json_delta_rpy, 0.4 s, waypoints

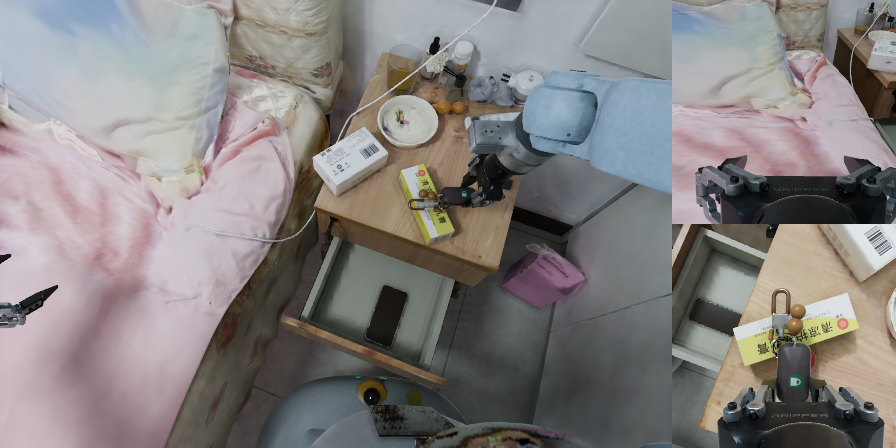R 483 -151 78, 8 14 -99, 100 4 9, 35. L 299 572 138, 70 -40 -59, -48 -88 2, 104. Camera 122 79 807, 38 1 -93, 3 -100 0

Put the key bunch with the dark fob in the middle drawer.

{"right": {"position": {"x": -116.6, "y": 82.8, "z": -16.6}, "rotation": {"roll": -1.2, "pitch": -4.1, "yaw": 26.1}, "grip": 0.00}}
